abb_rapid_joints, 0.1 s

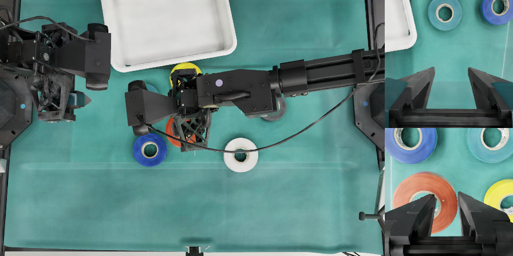R joints 4 23 -4 1 57 -4, -40 31 75, -3 22 -98, 99 14 0, 24. L joints -1 -27 34 0 68 -2, -2 202 178, 0 -24 -97, -100 -3 1, 40. Camera -159 15 769, 14 -1 -99, 0 -100 1
T_ROB_R: MoveAbsJ [4.0,23.0,-3.5,0.8,56.6,-4.4], vmax, fine, tool0;
T_ROB_R: g_MoveTo 24.2;
T_ROB_L: MoveAbsJ [-0.6,-26.8,34.3,0.0,67.7,-1.7], vmax, fine, tool0;
T_ROB_L: g_MoveTo 40.2;

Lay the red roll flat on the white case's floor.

T_ROB_R: MoveAbsJ [4.1,22.0,-4.6,0.4,56.9,-3.8], vmax, fine, tool0;
T_ROB_R: g_MoveTo 11.0;
T_ROB_L: g_MoveTo 40.4;
